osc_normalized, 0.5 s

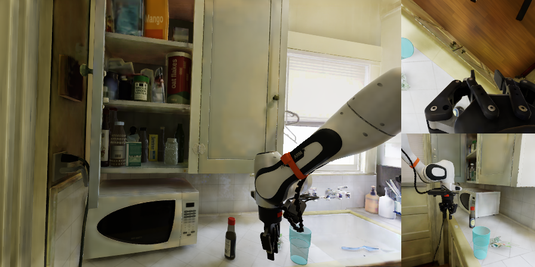R 497 -66 133, -7 -9 -99, -34 94 -6, 42. Camera 89 516 529, 84 -55 0, -54 -84 5

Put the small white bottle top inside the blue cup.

[0.420, 0.316, -0.245, 0.107, -0.120, 0.016, 0.03]
